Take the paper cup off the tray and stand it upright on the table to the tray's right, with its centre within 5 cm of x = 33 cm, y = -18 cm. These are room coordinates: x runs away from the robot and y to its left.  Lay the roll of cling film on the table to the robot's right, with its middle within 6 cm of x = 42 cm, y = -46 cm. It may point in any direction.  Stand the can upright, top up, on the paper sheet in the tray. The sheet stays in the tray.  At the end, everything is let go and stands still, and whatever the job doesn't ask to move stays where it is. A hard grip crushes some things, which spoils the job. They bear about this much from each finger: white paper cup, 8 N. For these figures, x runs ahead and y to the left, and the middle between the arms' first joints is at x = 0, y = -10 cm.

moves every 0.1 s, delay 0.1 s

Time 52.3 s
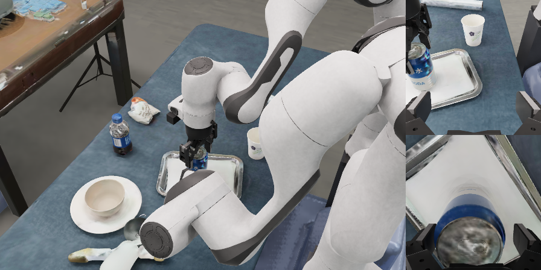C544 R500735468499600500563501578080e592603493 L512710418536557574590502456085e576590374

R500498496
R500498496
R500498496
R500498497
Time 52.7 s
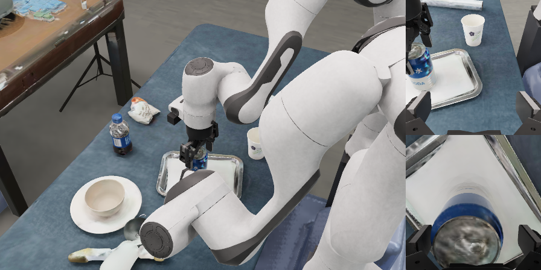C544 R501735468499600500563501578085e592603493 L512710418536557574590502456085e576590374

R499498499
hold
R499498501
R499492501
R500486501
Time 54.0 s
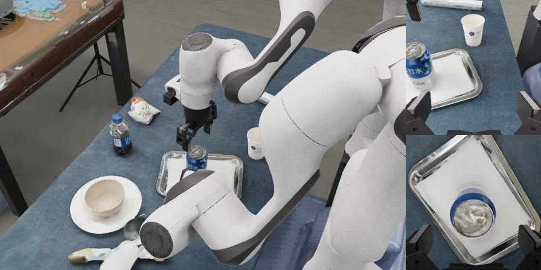C544 R499716468498600502562500579085e602598492 L512710418536557574590502456085e576590374

R505496499497501499500
R504500499497501498500
R504501499497500498500
R504501499497500499500
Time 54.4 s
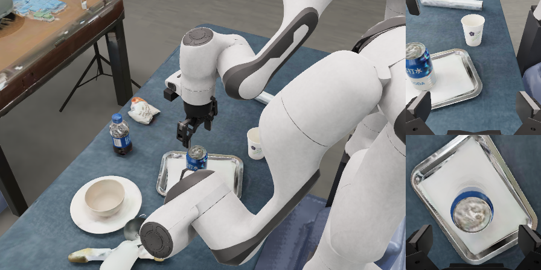C544 R499714468498600501562500578085e603597492 L512710418536557574590502456085e576590374

R503500498
R503500499
R503500499
R502500500
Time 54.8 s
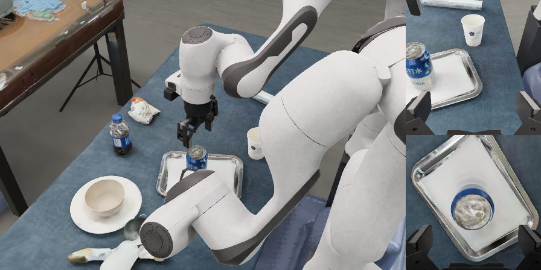C544 R500714468499600499562501578085e603597492 L512710418536557574590502456085e576590374

R502500500
hold
hold
hold
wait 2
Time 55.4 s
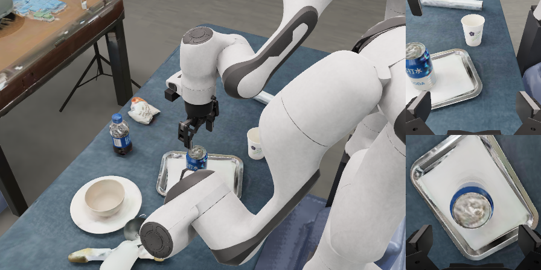C544 R500714468500600499562501578085e604597492 L512710418536557574590502456085e576590374

hold
hold
hold
hold
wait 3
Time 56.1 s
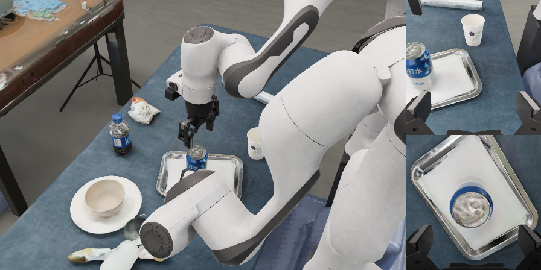C544 R501713468499600499562501578085e604596492 L512710418536557574590502456085e576590374

hold
hold
hold
hold
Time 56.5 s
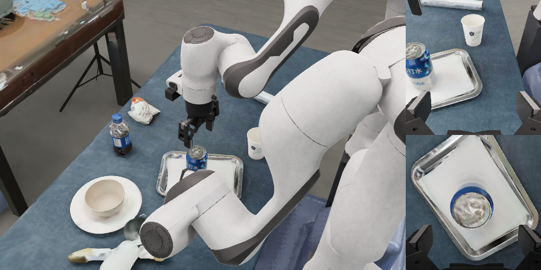C544 R500713468499600499562501578085e604596492 L512710418536557574590502456085e576590374

hold
hold
hold
hold
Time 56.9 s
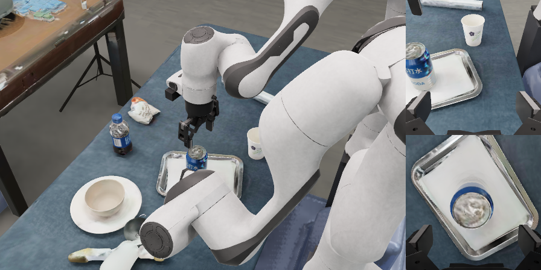C544 R500713468499600499562501578085e604596492 L512710418536557574590502456085e576590374

done
